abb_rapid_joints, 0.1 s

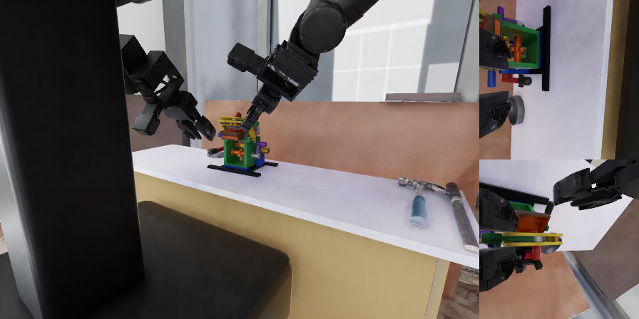R joints -39 -64 105 -119 12 10 -16, 246 -62 163, 42 73 -54, 76 4 65, 21. L joints -9 34 -96 -106 -132 19 -83, 182 54 114, 71 4 -71, -6 100 -1, 31. Camera -368 -459 231, 80 55 -25, 57 -82 0
T_ROB_R: MoveAbsJ [-38.7,-64.1,105.2,-118.5,12.0,9.8,-16.2], vmax, fine, tool0;
T_ROB_R: g_MoveTo 20.9;
T_ROB_L: MoveAbsJ [-9.3,34.0,-96.2,-105.9,-131.8,19.3,-83.2], vmax, fine, tool0;
T_ROB_L: g_MoveTo 31.0;

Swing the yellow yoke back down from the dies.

T_ROB_R: MoveAbsJ [-34.8,-62.8,105.2,-117.1,17.6,12.1,-21.6], vmax, fine, tool0;
T_ROB_R: g_MoveTo 14.3;
T_ROB_L: g_MoveTo 31.7;
